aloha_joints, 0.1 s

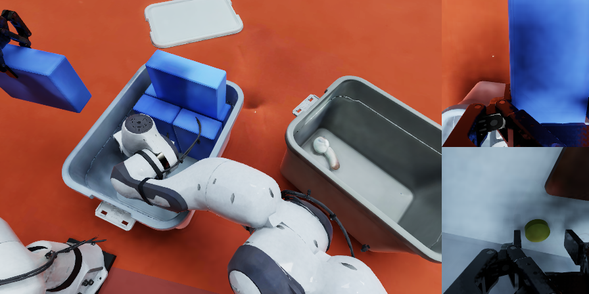R joints 46 66 27 -64 -13 136 -43, 332 360 33, -14 28 -95, -96 -27 6, 52. L joints -22 -26 38 -119 16 97 95, 407 576 429, 1 0 -100, 100 6 1, 71. Camera 135 -38 855, 44 15 -89, 32 -95 0
[-0.385, -0.462, 0.664, -2.072, 0.279, 1.686, 1.661, 0.81, 0.794, 1.147, 0.479, -1.109, -0.229, 2.371, -0.753, 0.59]

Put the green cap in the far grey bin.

[-0.385, -0.462, 0.664, -2.072, 0.279, 1.686, 1.661, 0.36, 0.814, 1.190, 0.470, -1.061, -0.235, 2.377, -0.756, 0.55]
